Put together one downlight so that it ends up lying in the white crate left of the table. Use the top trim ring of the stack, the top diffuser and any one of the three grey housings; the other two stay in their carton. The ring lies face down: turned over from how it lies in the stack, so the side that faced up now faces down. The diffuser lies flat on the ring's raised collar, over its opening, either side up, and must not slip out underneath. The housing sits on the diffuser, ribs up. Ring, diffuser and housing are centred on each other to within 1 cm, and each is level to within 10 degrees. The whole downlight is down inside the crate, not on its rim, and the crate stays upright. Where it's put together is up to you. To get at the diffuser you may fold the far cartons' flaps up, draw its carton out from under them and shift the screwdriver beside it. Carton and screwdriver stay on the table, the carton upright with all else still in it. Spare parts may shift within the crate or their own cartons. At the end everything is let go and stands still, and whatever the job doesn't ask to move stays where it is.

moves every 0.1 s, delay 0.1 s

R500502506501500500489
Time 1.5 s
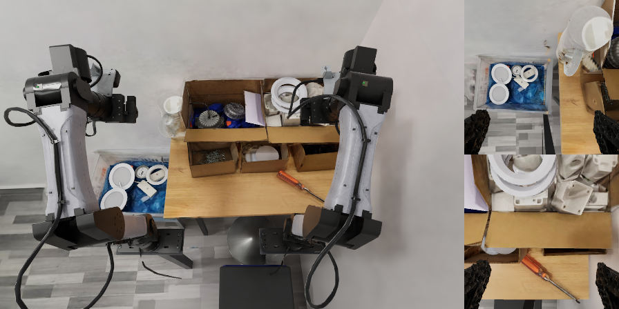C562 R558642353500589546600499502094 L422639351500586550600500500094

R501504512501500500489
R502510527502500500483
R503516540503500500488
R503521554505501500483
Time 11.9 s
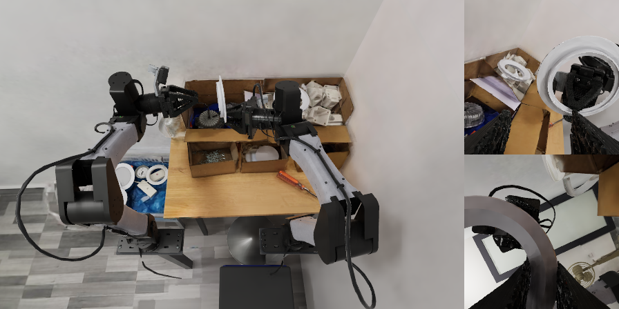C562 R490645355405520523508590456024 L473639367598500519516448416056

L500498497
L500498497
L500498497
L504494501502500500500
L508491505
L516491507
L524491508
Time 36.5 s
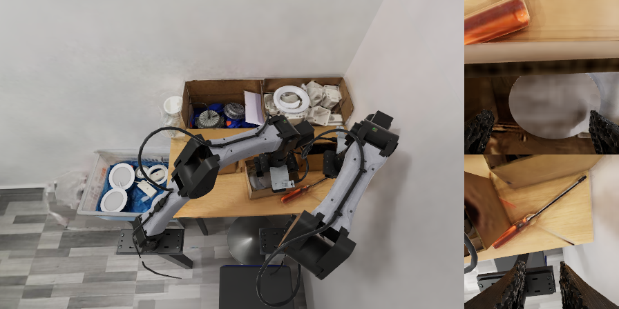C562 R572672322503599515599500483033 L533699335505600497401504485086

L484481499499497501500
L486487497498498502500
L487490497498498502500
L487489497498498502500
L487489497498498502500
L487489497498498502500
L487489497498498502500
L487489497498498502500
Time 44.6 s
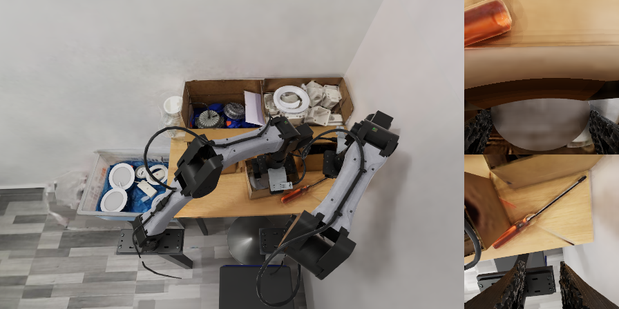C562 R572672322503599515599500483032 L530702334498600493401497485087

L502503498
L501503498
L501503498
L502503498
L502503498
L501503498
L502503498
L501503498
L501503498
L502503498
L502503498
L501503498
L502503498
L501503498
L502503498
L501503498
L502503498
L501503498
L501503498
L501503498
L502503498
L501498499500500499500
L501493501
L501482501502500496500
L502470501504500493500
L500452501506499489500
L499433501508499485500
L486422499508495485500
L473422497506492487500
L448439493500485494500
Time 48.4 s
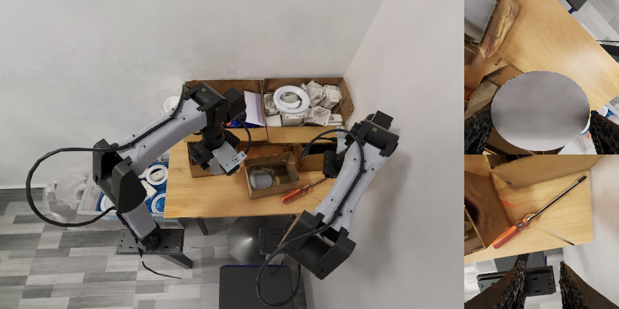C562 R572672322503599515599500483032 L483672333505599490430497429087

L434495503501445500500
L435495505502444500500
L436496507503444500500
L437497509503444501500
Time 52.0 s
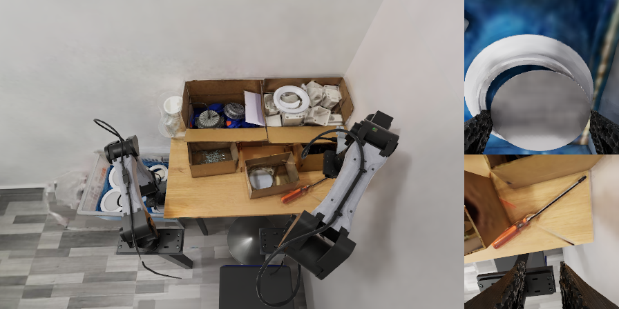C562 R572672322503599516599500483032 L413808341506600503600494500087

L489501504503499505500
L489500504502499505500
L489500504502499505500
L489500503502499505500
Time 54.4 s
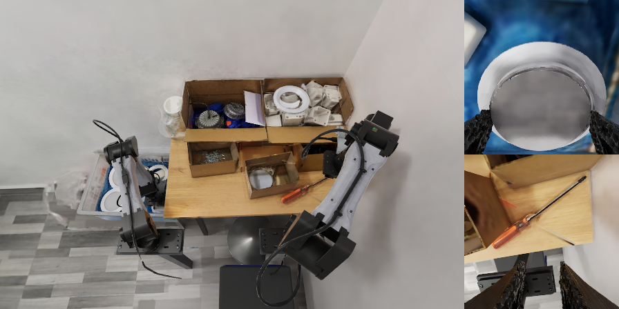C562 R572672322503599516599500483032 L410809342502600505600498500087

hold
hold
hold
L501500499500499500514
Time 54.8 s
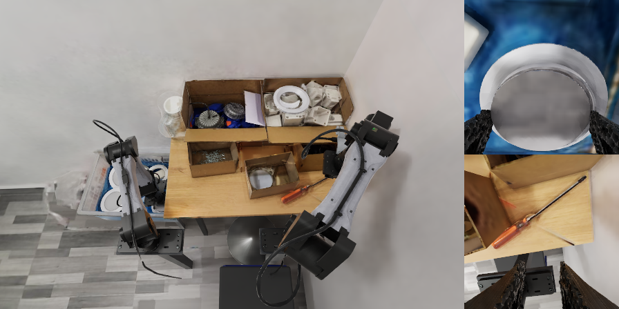C562 R572672322503599516599500483032 L410809343501600505600499500087

L501500499500499500507
L501500499500499500505
hold
hold
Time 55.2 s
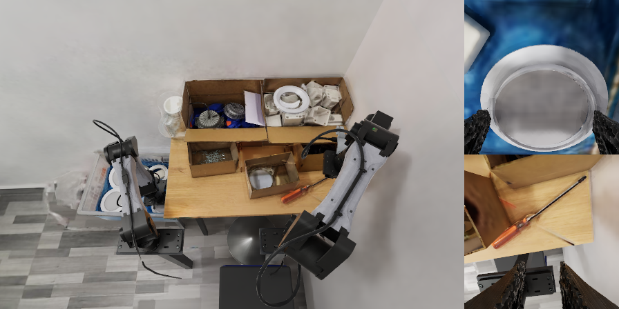C562 R572672322503599516599500483032 L410809343501600506600499500093

hold
L501496499
L501492500
L500480501
L500467503
L497445510
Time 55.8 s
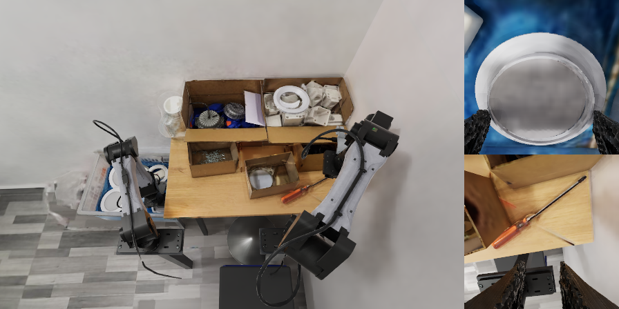C562 R572672322503599516599500483032 L411808339502600504600498500093

L492428520504500501500
L491414523505500502500
L493408518
L497406508500500500500
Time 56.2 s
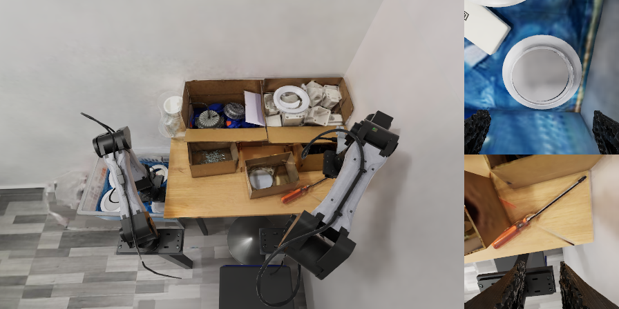C562 R572672322503599516599500483032 L410787342500600507600500500093

L500406501497500499500
L502406497494500498500
L503407494493499498500
L505407489491499497500
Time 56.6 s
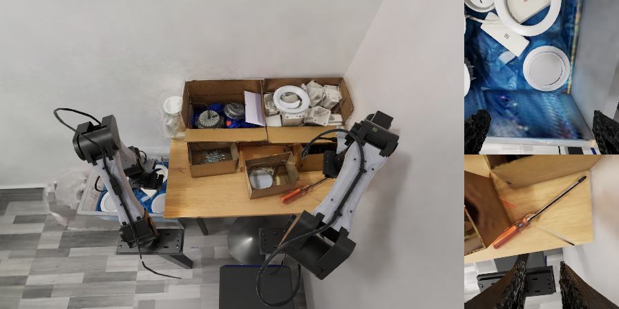C562 R572672322503599516599500483032 L408757347499599511600501500093

L508408483489499497500
L507406483489500497500
L506403486490500497500
L510403486491502497500
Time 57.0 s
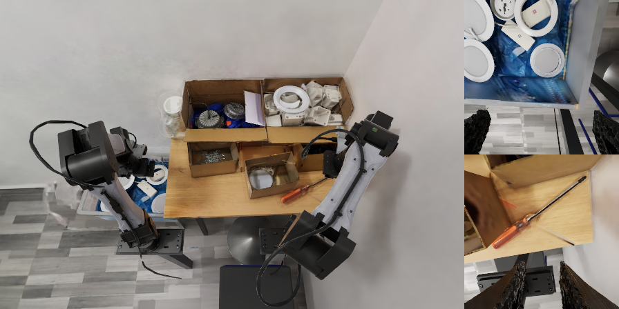C562 R572672322503599516599500483032 L407733348499600509600501501093

L515404483491504497500
L526406480493509497500
L534407478495514497500
L544410478498520497500
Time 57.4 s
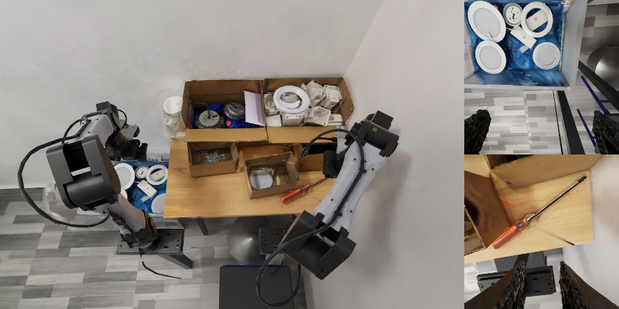C562 R572672322503599516599500483032 L409701350499600507600502496093

L551412478500524496500
L560423481501526496500
L567433483502526496500
L577451488501524496500
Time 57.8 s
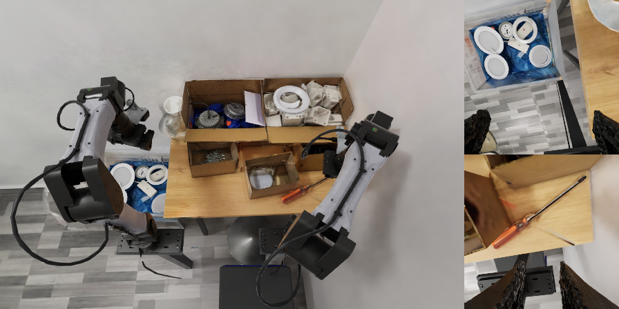C562 R572672322503599516599500483032 L423677351499599511596503473093

L583464493501520496500
L586475498501516496500
L586483504500512496500
L579490512499510497500
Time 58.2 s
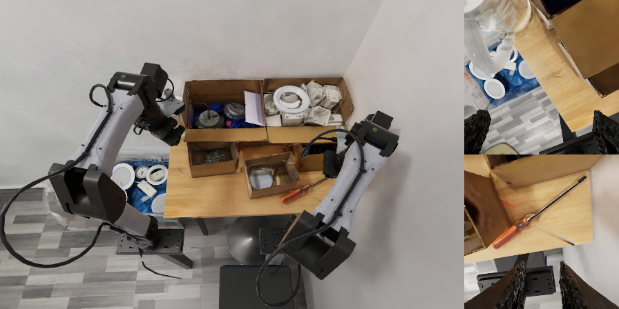C562 R572672322503599516599500483032 L450667352504599513585504447093

L572492518500508498500
L553494529501505499500
L538496538502503499500
L518501546
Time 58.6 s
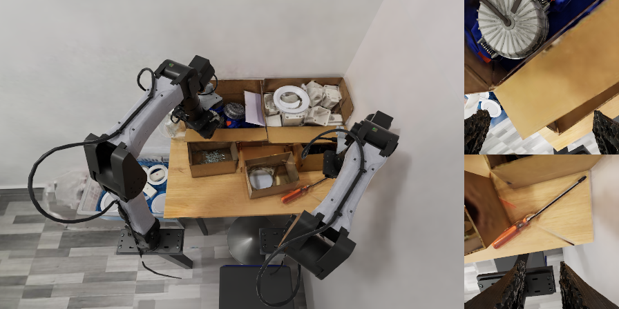C562 R572672322503599516599500483032 L474668361507599513577502436093

L505505551501500501500
L496508543499500502500
L494510535498501502500
L495510517496502503500
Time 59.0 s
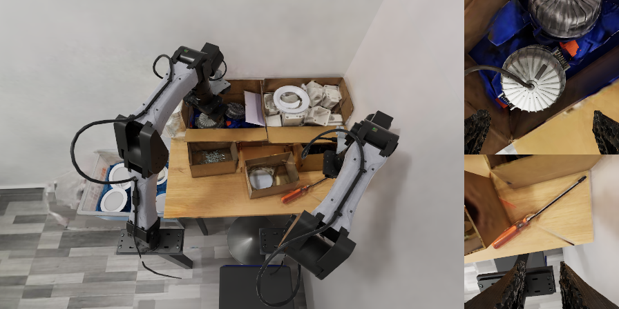C562 R572672322503599516599500483032 L478672377508599514578503438093

L497508505495503503500
L497504498496503502500
L497500495497502502500
L497496495
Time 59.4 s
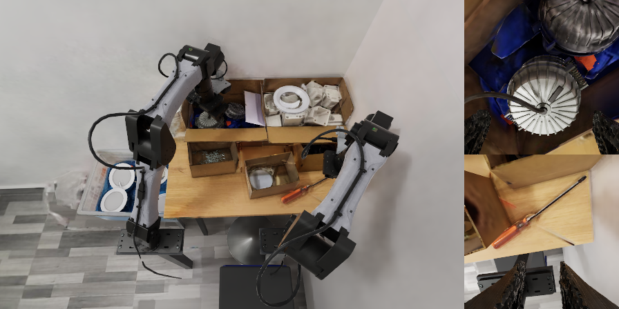C562 R572672322503599516599500483032 L478678383505599510578502437093

L497495496
L497495496
L497495496
L497494496
L497494496
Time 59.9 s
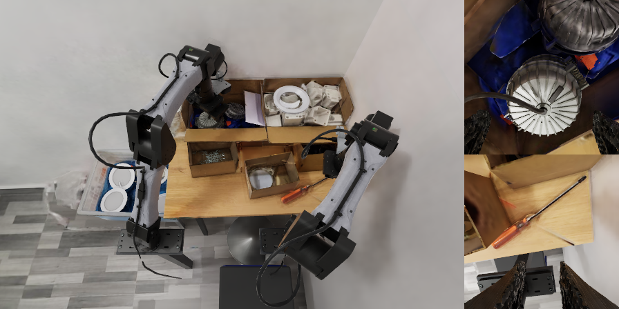C562 R572672322503599516599500483032 L478679383505599509578502437093

L497494496
L498494496
L497494496
L497494496
L498494496
L497494496
L497494496
L498494496
L497494496
L497494496
L498494496
L497494496
L497494496
L498494496
L498494496
L497494496
L497494496
L497494496
L497494496
L500501498
L504509500498501501500
L504516501497500501500
L504522501495500502500
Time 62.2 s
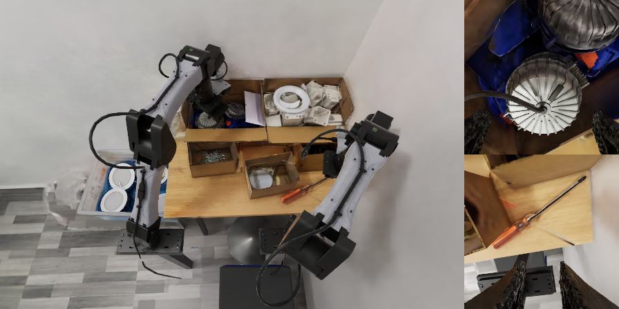C562 R572672322503599516599500483032 L478679382504600508577502437093

L504523501495500502500
L504522501495500502500
L504517500497500501500
L503512500498500501500
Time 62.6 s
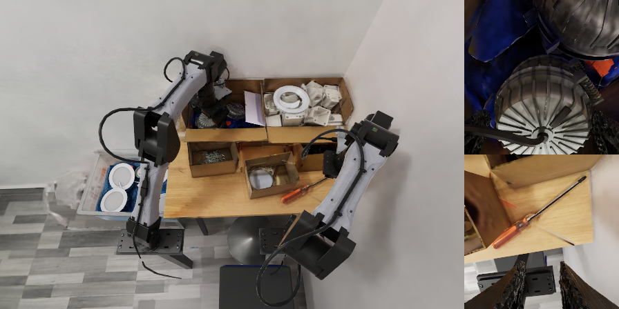C562 R572672322503599516599500483032 L478687382501600501577500437093

L504506500
L503505500
L502504501
L501502502
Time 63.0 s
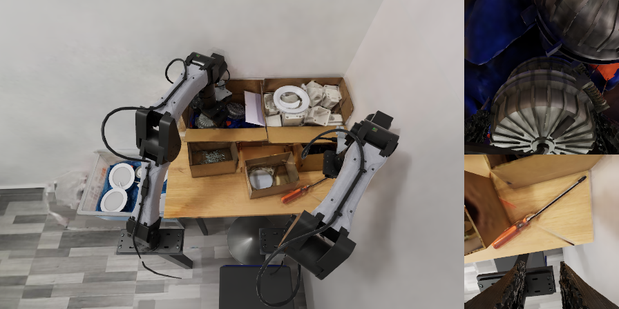C562 R572672322503599516599500483032 L478688382500600500577500437093

L502502501
L502501501
L502500501
L502500501
L502500501
L502500501
L502500501
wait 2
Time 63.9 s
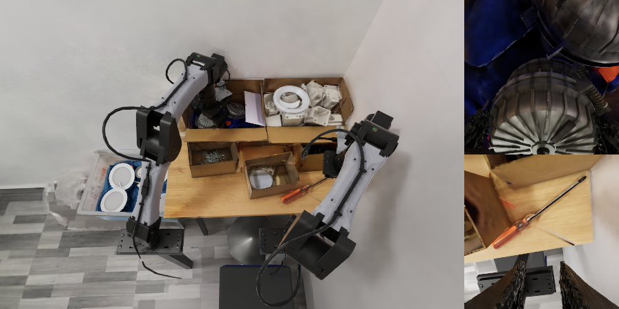C562 R572672322503599516599500483032 L478689383500600500577500437093

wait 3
L499500498
L499500497499500501500
L498500496
L498500495498500501500
L497500496
L497500496
L498500497
L499500498
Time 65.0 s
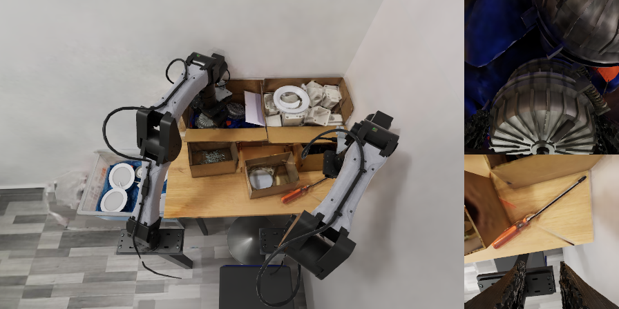C562 R572672322503599516599500483032 L478689383500600500577500437093

L499500498499500500495
L499501497499500500495
L499501496499500501490
L499501496499500501490
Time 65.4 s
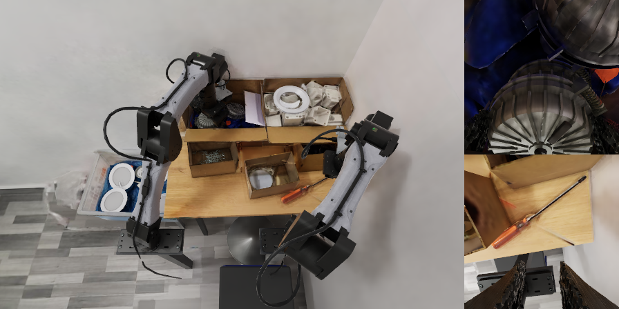C562 R572672322503599516599500483032 L478689383500600500577500437088

L499501496499500501490
L498501497499500500495
L498501497499500500495
L498501497499500500495
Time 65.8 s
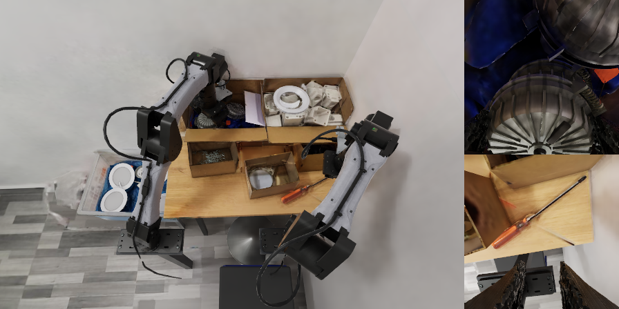C562 R572672322503599516599500483032 L478689383500600500577500437087

L499501496499500500505
L499501496
L499501496
L499501496
L499501496
L499501496
L499501496
L500498498500500500500
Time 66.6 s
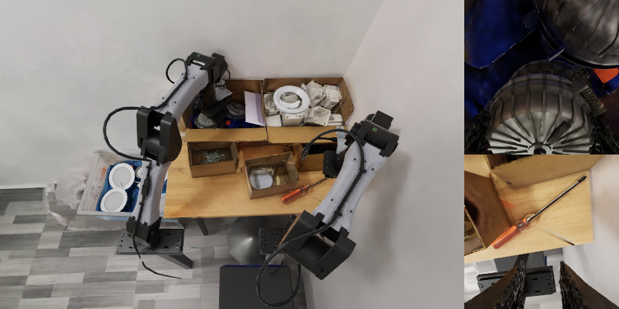C562 R572672322503599516599500483032 L478689383500600500577500437087

L500495500501500499500
L500485500504500498500
L500476500506500497500
L500461499510500496500
L499445498513500494500
L499434498516500493500
L498431497517500492500
L498442496515500494500
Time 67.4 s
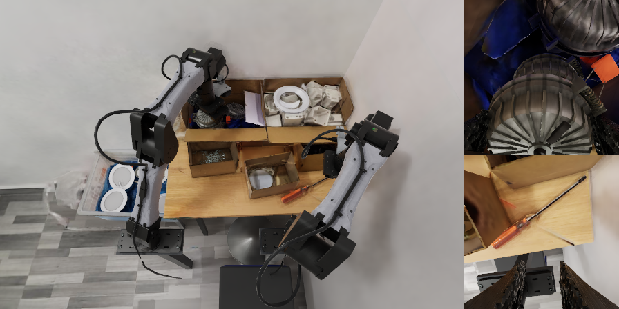C562 R572672322503599516599500483032 L477680383503600507577502437087

L498454496512500495500
L499468497508500496500
L499478498506500497500
L500481499505500498500
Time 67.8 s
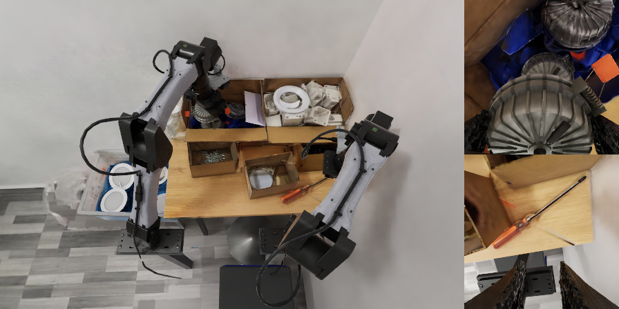C562 R572672322503599516599500483032 L477671382507599515578504437087

L500481499505500498500
L499481499505500498500
L499481499505500498500
L499481499505500498500
L499481499505500498500
L499481499505500498500
L500481499505500498500
L500481499505500498500
L499483499505500498500
L499486500504500498500
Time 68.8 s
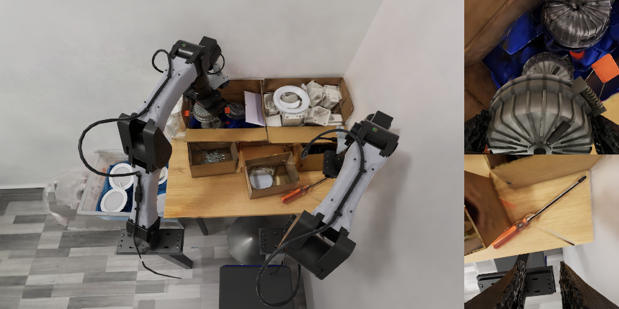C562 R572672322503599516599500483032 L477670382507598516578504437087

L500488500503500499500
L500491500
L500491501
L500491502503500499500
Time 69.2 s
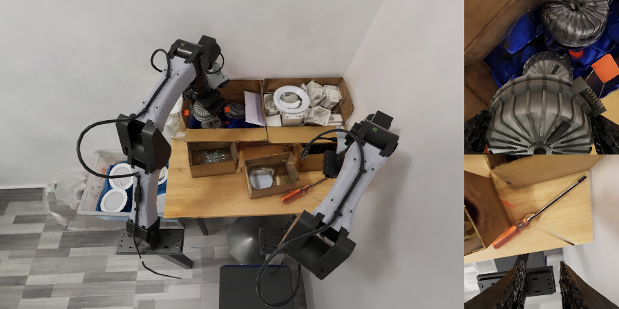C562 R572672322503599516599500483032 L477669381507598516578505437087

L500491502503500499500
L501491502503500499500
L500491502503500499500
L500491502503500499500
L500491502503500499500
L501491502503500499500
L501491502503500499500
L500491502503500499500
L499492497502500499500
L499493491500499500500
L498486475500497499500
L495482460499495498500
L491478443500492497500
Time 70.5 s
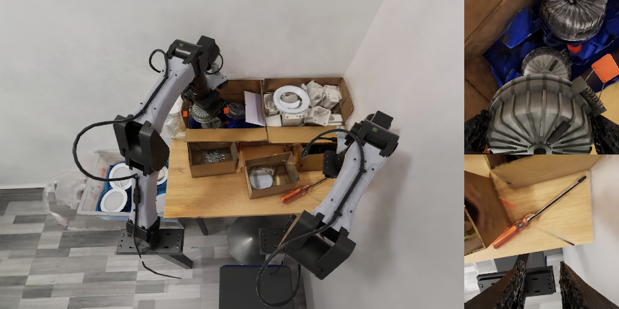C562 R572672322503599516599500483032 L476668377507599515578504438087

L488476435501489495500
L474484441501485495500
L462492452500483496500
L445504469499481497500
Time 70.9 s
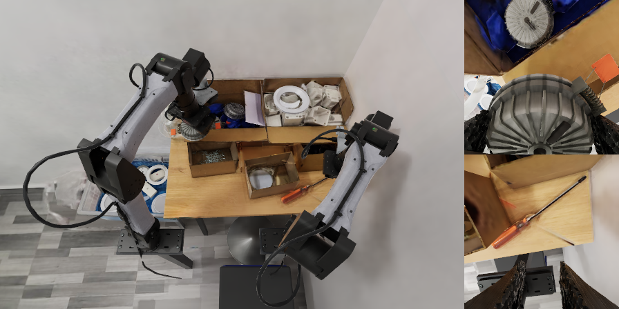C562 R572672322503599516599500483032 L469660355507599515583502444087

L430511482497480498500
L421515489496481499500
L422514491497485499500
L429520490496488498500
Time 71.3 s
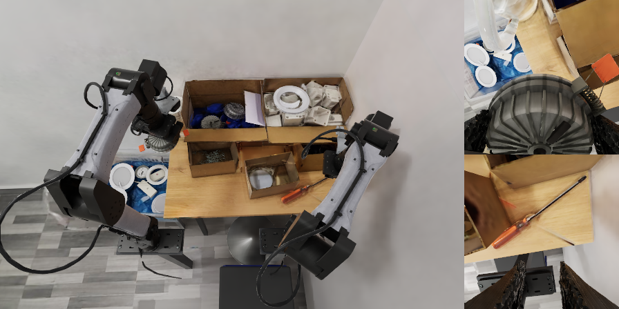C562 R572672322503599516599500483032 L443662347502599512595502467087

L434526491496489498500
L447541497496488498500
L456553505497487498500
L467569513498486499500
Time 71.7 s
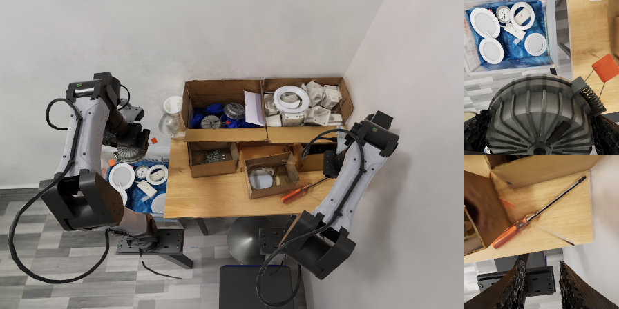C562 R572672322503599516599500483032 L420671342500600505599501487087

L472581519498484500500
L477591523498485500500
L479594525500486501500
L482593524503489502500
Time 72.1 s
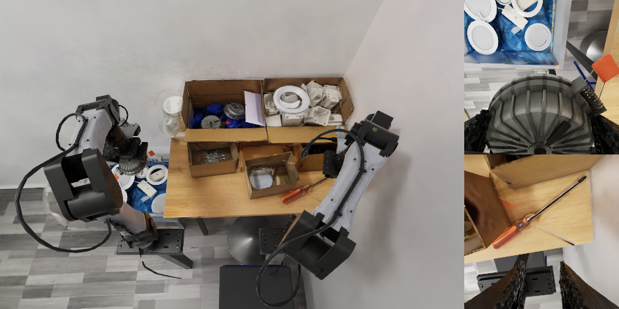C562 R572672322503599516599500483032 L414695342502600497600498500087

L485594523505492503500
L489594520506495503500
L491595517506496503500
L492596514507497503500
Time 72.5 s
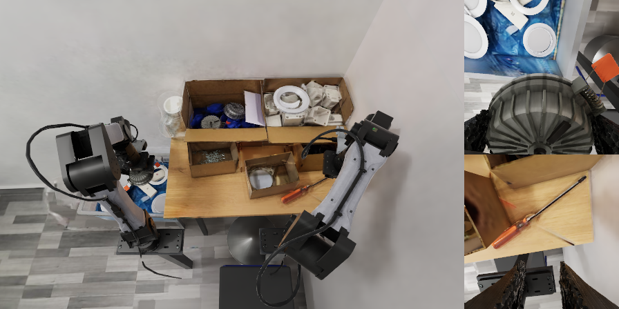C562 R572672322503599516599500483032 L412724345502600495600498506087

L493596511507497503500
L493595509507497503500
L494595508507497503500
L494592507507497503500
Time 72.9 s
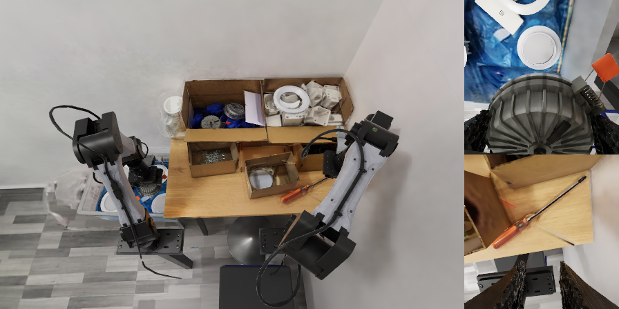C562 R572672322503599516599500483032 L412751344502600495600498506087

L494589508507498503500
L492580513508498503500
L492574513508498503500
L493564509506498502500
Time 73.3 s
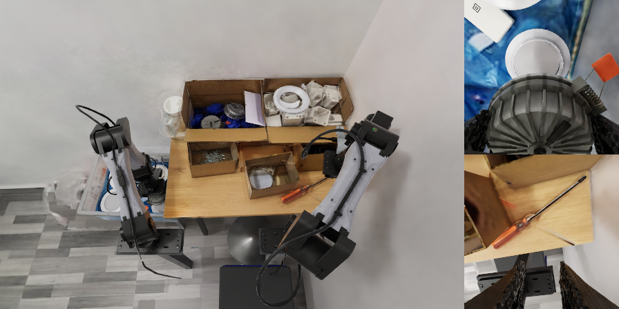C562 R572672322503599516599500483032 L412782344502600496600499507087

L496558502504498502500
L498549497
L500543493
L501534491
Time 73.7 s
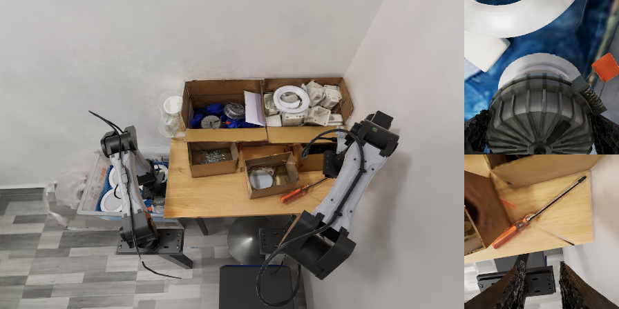C562 R572672322503599516599500483032 L410798348500600501600500508087

L501528490
L502521488
L502518487
L503515485
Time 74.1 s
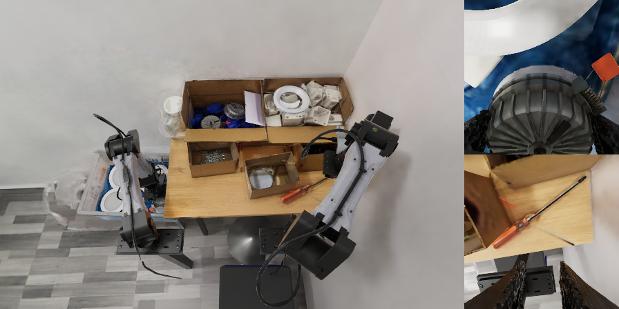C562 R572672322503599516599500483032 L410804349499600503600500508087

L503513485497499499500
L503512484497499499500
L503512484497499499500
L504512482497499499500
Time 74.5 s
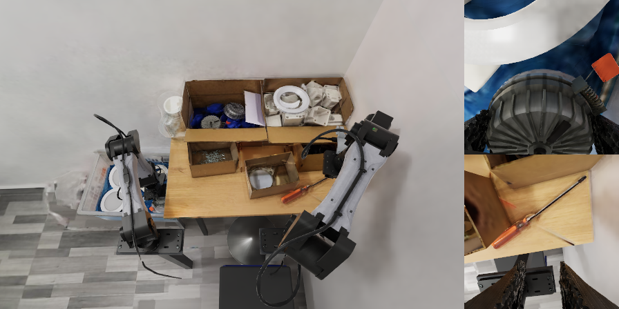C562 R572672322503599516599500483032 L410805350499600503600501508087

L504512482497499499500
L504512482497499499500
L504512482497499499500
L504512482497499499500
L504510484497499499500
L502505490
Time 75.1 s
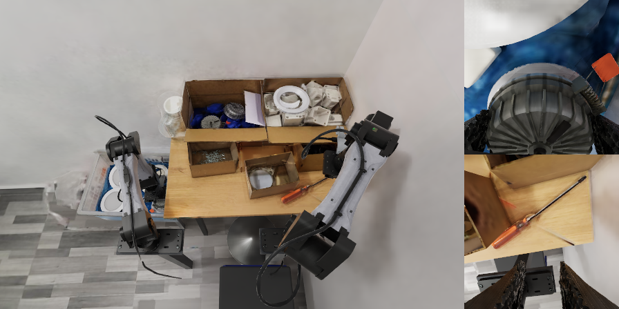C562 R572672322503599516599500483032 L410807347500600502600500508087

L500501497
hold
hold
hold
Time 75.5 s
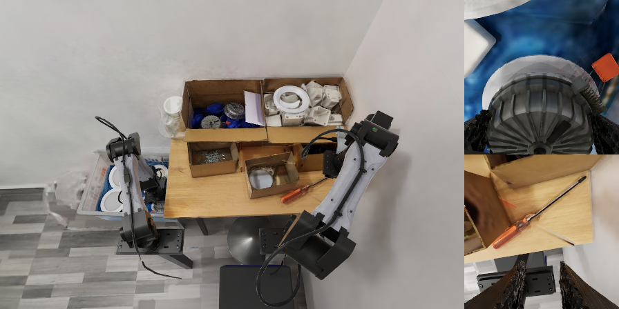C562 R572672322503599516599500483032 L411808345500600501600500509087

L500500499500499500514
L501500499499500500507
L501497499499500500505
L501494498
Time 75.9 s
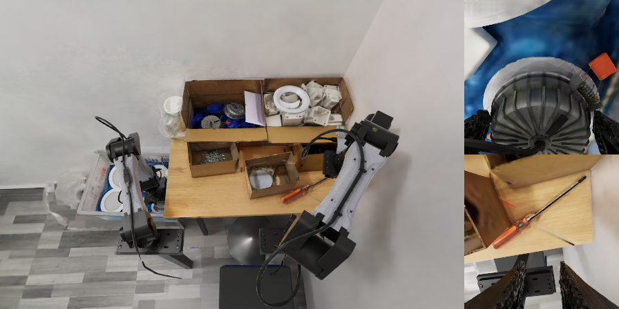C562 R572672322503599516599500483032 L410808346500600501600500509093

L501487498
L500479501
L498466504
L494454513
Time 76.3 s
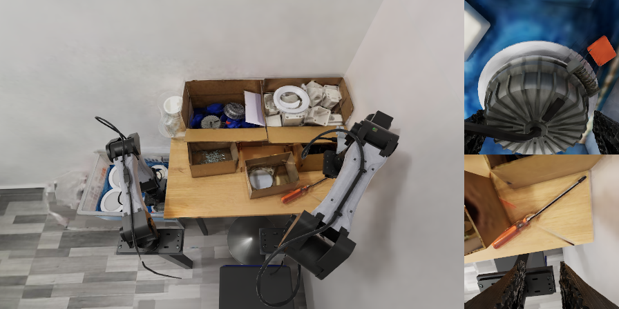C562 R572672322503599516599500483032 L412806342501600498600499509093

L491442518504500501500
L490437515503500501500
L493438508
L495442503
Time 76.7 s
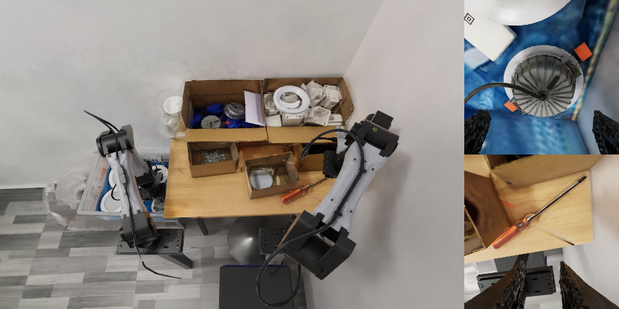C562 R572672322503599516599500483032 L409790346499600503600500510093

L498455500
L499466497497501499500
L500479497497501499500
L501486495497501499500
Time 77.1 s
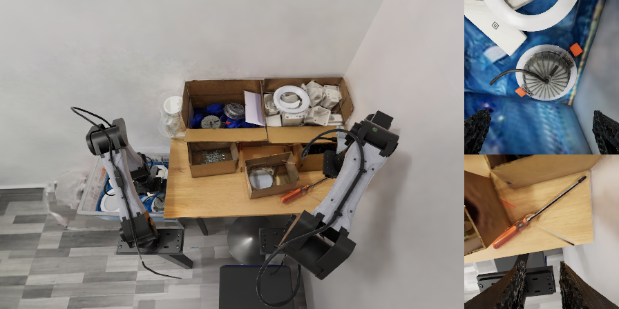C562 R572672322503599516599500483032 L408778346499600503599500510093

L501489497
L500489499
L500489501
L499489502
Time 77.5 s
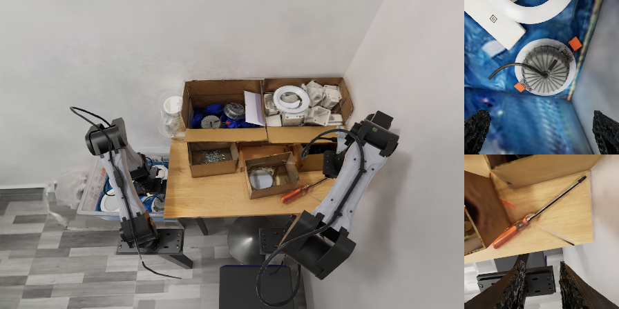C562 R572672322503599516599500483032 L409778345500600501599500510093

L499489502
L499489502
L499489502
L499489502
L499489502
L499491502
L500495501
